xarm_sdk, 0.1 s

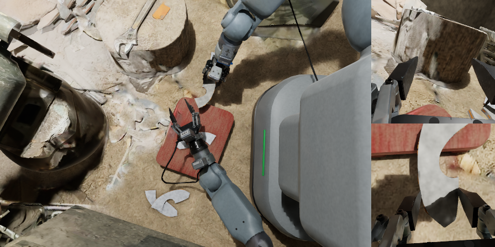R 225 -267 76, 20 42 -88, 95 -31 7, 50. L 348 -159 165, 48 -88 0, -83 -45 33, 69. Camera 301 -15 1058, 2 -9 -100, -100 -5 -1
right.set_servo_cartesian([224.8, -266.9, 75.6, 175.4, -27.5, 74.0])
right.set_gripper_position(421)
left.set_servo_cartesian([347.6, -158.9, 164.7, 89.7, -70.6, 28.8])
left.set_gripper_position(578)

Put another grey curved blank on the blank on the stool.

right.set_servo_cartesian([251.3, -222.2, 88.9, 171.4, -26.8, 93.8])
right.set_gripper_position(81)
left.set_servo_cartesian([376.9, -93.0, 143.2, 85.5, -67.7, 45.0])
left.set_gripper_position(583)
